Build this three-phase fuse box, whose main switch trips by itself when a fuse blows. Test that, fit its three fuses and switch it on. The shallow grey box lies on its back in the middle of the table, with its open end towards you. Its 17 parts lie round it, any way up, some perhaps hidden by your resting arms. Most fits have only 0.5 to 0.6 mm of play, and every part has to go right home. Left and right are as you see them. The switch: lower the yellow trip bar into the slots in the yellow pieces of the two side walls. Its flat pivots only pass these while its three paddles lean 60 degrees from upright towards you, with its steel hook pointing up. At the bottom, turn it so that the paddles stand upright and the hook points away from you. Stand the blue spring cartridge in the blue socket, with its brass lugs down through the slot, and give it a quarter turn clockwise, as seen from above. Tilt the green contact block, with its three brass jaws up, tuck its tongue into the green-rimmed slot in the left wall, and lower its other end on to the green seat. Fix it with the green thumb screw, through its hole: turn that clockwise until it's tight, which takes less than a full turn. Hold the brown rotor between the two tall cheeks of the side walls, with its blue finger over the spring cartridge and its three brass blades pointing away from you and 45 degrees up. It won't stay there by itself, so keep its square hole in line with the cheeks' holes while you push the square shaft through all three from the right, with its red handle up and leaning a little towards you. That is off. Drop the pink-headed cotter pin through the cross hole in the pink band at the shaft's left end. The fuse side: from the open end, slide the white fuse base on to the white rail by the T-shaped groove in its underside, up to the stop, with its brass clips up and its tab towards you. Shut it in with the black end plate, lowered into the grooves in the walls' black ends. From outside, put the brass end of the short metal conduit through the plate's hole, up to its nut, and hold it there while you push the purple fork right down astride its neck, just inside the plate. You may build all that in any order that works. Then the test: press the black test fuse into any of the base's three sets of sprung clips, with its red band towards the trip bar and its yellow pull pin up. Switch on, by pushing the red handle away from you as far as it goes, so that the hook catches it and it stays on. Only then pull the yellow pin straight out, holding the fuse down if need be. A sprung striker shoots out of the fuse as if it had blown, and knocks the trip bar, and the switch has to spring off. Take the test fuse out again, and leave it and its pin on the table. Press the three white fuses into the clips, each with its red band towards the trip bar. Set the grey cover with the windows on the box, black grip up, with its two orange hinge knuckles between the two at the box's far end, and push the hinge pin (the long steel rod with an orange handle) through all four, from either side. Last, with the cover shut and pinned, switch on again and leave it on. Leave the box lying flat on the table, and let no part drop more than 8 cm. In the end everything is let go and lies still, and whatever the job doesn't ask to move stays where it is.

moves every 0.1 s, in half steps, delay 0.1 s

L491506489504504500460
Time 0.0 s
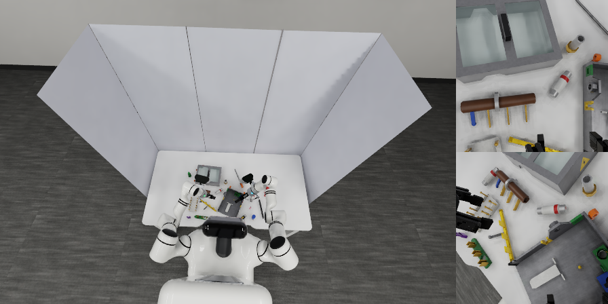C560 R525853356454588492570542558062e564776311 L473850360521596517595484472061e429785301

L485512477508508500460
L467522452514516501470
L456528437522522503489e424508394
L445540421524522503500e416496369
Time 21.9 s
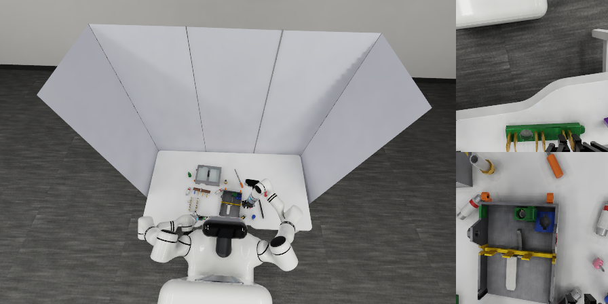C560 R536853344482598492598518495017e584771309 L453873332505594534401500514011e401775292

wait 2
L498486500
L498470500
L500446502
L500432502
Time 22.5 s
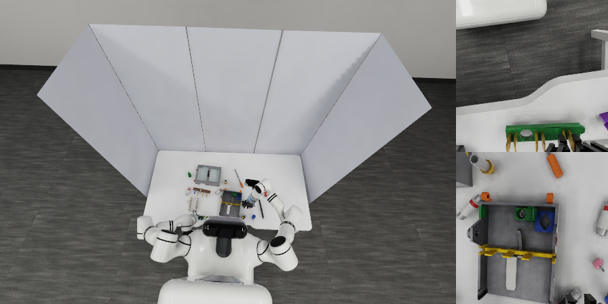C560 R536853344482598492598518495017e584771309 L453869332505594534401500514011e400774293

L511438513500500498490
L519450521
L544466539500500494490
L567478554499500490490
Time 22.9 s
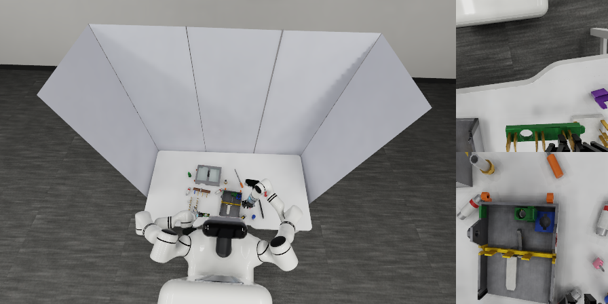C560 R536853344482598492598518495017e584771309 L456858335506594534401502513011e400771298

L584484567499502486490
L590488571497502484490
L593486575499500484490
L595486574499500486490
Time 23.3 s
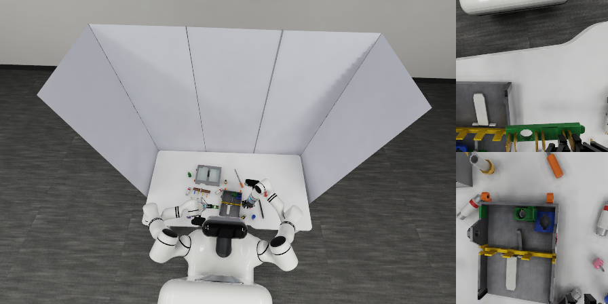C560 R536853344482598492598518495017e584771309 L473855349515593533402511513011e409771309

L595486572497502486490
L597486574497502484490
L590488569499500486490
L584488563499500486490
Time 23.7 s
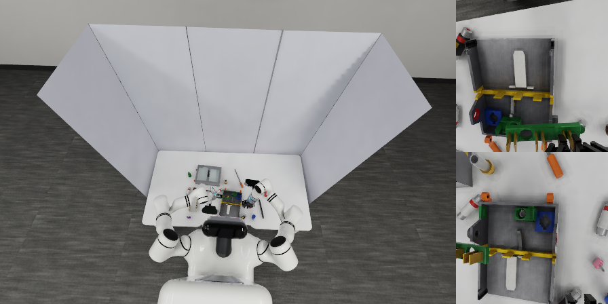C560 R536853344482598492598518495017e584771309 L491852364524592531403521514011e422770319

L569500548497502490490
L552510539498500492490
L531532520500500494490
L517546511
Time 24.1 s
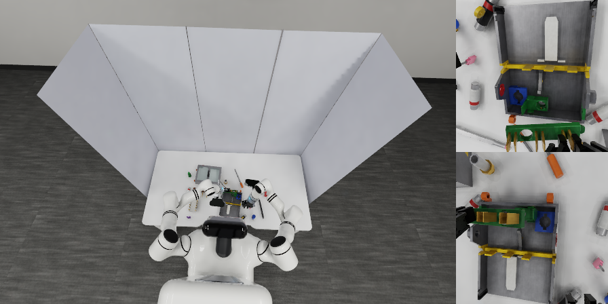C560 R536853344482598492598518495017e584771309 L504854374531590530405527514011e433769323

L504546502
L502532500
L500516498
L500506498
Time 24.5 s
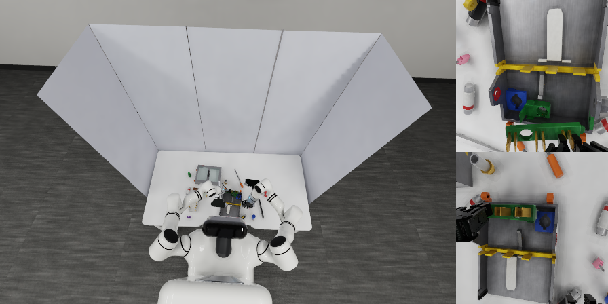C560 R536853344482598492598518495017e584771309 L505861375531590531405528514011e437771321

hold
hold
L500508500
L498514500500500498490
L498522498
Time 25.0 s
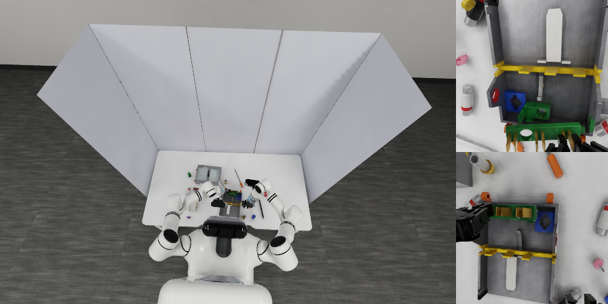C560 R536853344482598492598518495017e584771309 L505862375532590531405528514011e437772321

L498526498
L498518496
L496508498
L492504500e494492508
